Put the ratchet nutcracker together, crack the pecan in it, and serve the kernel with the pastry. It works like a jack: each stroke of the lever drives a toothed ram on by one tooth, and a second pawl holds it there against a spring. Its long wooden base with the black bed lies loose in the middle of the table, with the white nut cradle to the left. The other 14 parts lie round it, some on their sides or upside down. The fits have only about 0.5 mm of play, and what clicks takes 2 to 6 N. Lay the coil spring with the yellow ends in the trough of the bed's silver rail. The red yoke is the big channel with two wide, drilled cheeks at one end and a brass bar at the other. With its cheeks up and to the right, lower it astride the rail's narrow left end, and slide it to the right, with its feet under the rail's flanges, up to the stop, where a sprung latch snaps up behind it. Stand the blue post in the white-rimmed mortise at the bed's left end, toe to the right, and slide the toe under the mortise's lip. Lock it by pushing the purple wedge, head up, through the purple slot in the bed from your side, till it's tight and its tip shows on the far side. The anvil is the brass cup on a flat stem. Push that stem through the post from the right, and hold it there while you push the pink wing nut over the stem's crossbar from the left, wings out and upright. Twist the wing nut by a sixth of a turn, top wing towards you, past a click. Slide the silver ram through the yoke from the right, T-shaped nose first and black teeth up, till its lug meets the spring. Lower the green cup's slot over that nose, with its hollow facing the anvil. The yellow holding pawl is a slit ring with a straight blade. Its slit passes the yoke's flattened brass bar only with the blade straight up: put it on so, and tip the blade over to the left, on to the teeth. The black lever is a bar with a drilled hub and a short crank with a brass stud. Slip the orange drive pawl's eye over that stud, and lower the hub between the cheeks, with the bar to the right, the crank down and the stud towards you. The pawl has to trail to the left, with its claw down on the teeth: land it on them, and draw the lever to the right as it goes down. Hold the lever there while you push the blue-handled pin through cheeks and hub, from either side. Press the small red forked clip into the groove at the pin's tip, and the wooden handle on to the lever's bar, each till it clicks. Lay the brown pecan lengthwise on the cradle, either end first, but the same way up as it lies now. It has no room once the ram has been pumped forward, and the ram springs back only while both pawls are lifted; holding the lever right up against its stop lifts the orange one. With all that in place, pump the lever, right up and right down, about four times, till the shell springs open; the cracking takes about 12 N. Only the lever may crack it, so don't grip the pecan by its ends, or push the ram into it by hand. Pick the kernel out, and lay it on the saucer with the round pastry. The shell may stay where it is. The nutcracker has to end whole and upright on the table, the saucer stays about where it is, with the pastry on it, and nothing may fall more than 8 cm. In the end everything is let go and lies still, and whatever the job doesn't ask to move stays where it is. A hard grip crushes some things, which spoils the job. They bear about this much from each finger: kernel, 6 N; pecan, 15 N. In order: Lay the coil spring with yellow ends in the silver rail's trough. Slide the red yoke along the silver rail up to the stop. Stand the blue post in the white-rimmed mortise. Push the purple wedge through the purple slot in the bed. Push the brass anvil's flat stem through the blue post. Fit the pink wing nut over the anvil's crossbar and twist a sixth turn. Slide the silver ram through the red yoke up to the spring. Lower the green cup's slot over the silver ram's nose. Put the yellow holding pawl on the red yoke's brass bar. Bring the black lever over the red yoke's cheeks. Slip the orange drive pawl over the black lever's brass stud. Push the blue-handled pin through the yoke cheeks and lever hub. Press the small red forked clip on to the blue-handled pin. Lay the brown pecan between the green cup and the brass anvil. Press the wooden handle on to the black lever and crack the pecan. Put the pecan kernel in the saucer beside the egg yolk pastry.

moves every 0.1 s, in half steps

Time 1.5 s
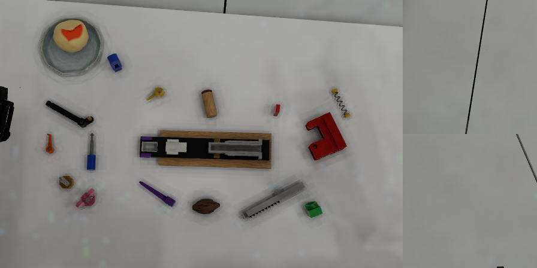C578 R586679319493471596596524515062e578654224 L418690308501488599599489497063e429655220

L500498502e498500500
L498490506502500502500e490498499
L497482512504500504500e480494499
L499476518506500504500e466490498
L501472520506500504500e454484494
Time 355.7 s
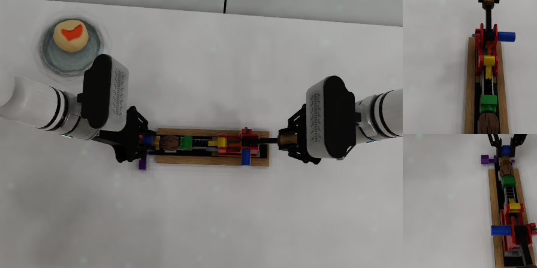C578 R535710292451587502502499600018e586591267 L479721294550587499497500400018e410626256

R498512498499504524490
R496510498499504520490
R496510498499502514490
R496506498498502508490
R494504498
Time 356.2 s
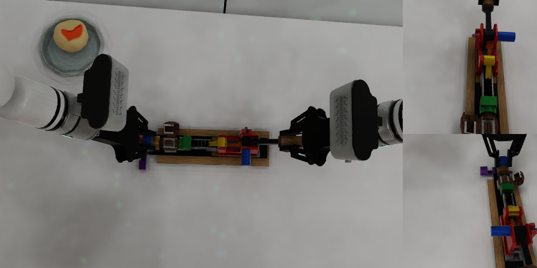C578 R535712292440580503504499600018e593599264 L479721294550587499497500400018e410626256

R494502500
R494502500
R494502500
R494502500
R494502498
R494502500
R494502500
R494502500
R494502498
R494502498
R494502500
R494498500500500494490
R494496498499500490490
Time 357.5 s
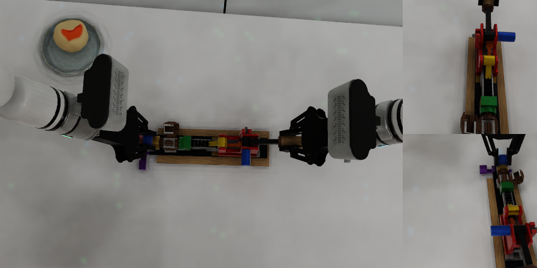C578 R535712292442581503504500600018e592598264 L479721294550587499497500400018e410626256

R494494500501500488490
R494492500501500488490
R494494500500498492490
R494496500
R494498498
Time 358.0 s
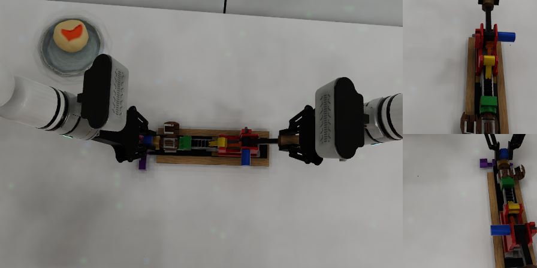C578 R535711292448585503504499600018e589594266 L479721294550587499497500400018e410626256

R494498498
R494498498
R494498498
R494498498
R494498498
R494498498
R494498498
R494498498
R494498498
R494498498
R496500500
R498500500
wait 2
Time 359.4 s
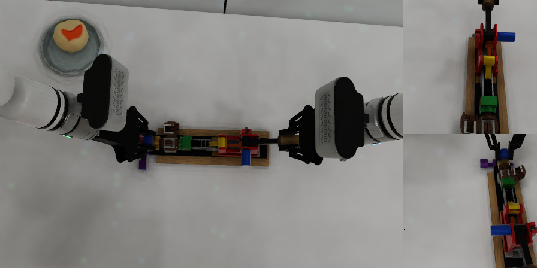C578 R535711292448585502503499600018e588594266 L479721294550587499497500400018e410626256

hold
hold
L502500500500500500514
L502500500500500500506
hold
hold
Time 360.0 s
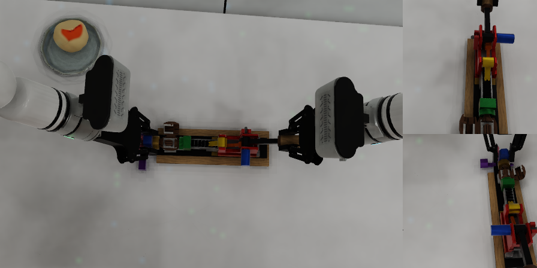C578 R535711292448585502503499600018e588594266 L480721293550586499497500400024e410625256

hold
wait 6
L494490500
L488480501
L496460500500500500491
L508446498500498500491
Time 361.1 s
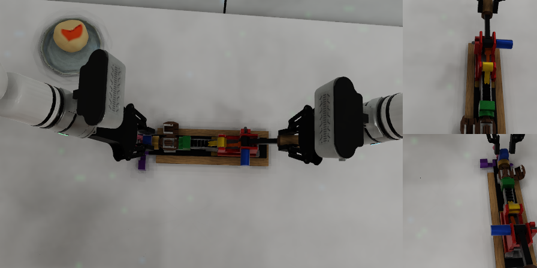C578 R535711292448585503504499600018e588594266 L480715293550586499498500400019e409623256

L524470501502500500493
L530502504
L534514498
L532510498
L524508499
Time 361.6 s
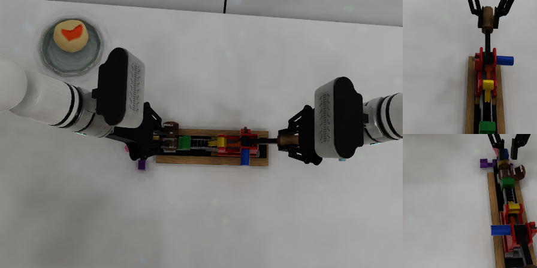C578 R534711292448585503504499600018e588594266 L486714294550587499498501400015e410622258

L518506499
L510510499
L504514500
L504516498
L504516498
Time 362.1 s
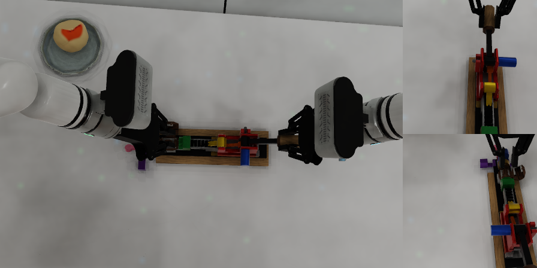C578 R534711292448585503504499600018e588594266 L488717294550587500498501400015e412624259

L502516496
L502510496
L502504498
hold
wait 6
L498506500500498502500
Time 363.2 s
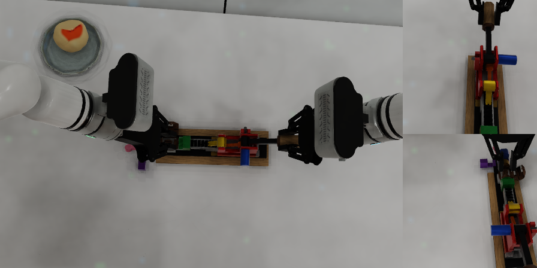C578 R534711292448585503504499600018e588594266 L488718294550587500498501400015e413625258

L498510500
L498510498
L500510500
L500512500
L500510498
